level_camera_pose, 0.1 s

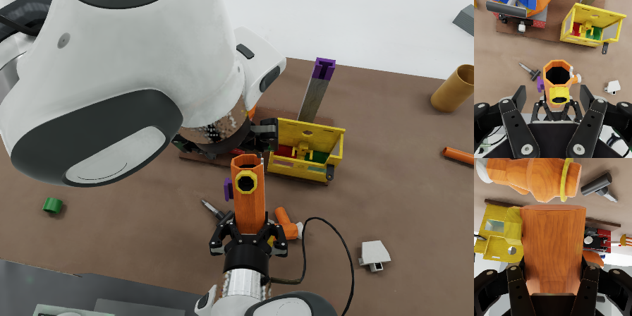R 34 607 177, 11 57 82, -99 12 5, 59. L 0 423 228, 16 97 19, 99 -16 -6, 74. Camera 763, 1 89 46, 100 -1 0
R509652294511557582401512505059 L500606307516597519599484494074

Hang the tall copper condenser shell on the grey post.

R506648298510553584401512504019 L501612310514597521599487495074
